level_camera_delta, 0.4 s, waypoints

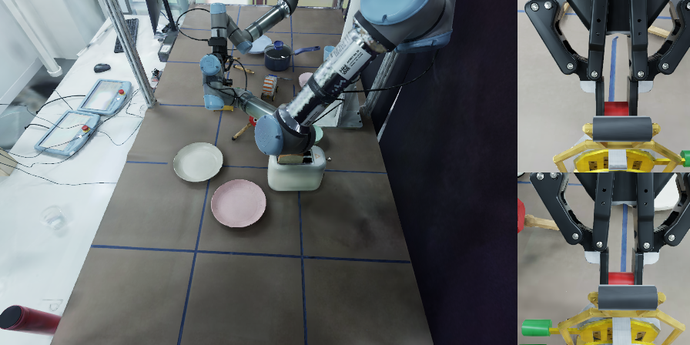R -184 848 1176, 1 79 -61, -100 0 -2, 23. L -182 847 1099, -1 79 61, 100 0 2, 23. Camera 1008, 1 82 57, 100 -1 0

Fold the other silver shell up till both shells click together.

R501497492500500500477 L501499508500500500477
